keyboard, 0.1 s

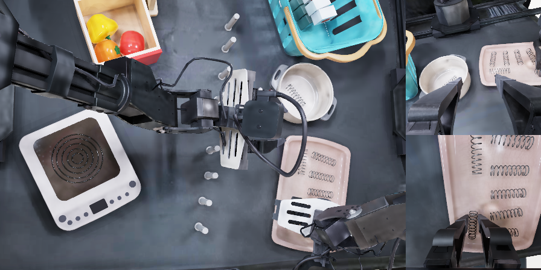R 342 699 -67, 2 100 1, 98 -1 -20, 14. L 267 590 83, 94 34 0, -5 14 -99, 41. Camera 715, 22 97 10, 98 -22 0

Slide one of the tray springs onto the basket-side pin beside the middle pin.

R> a1 r1 x14 L> x1
